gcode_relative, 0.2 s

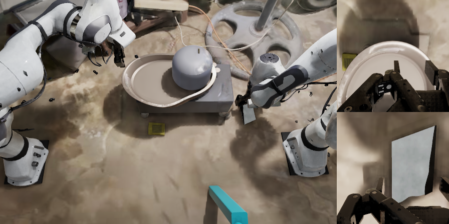R 188 -419 19, -18 -1 -98, -6 100 0, 84. L 303 160 292, 0 0 -100, 100 6 0, 45. Camera -284 -29 1123, 39 1 -92, -3 -100 -2

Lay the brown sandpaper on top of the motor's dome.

T1 G91 G1 X-0.5 Y0.8 Z-5.5 A0.0 B0.0 C0.0 S83.9
T2 G91 G1 X0.0 Y0.0 Z0.0 A0.0 B0.0 C0.0 S45.0
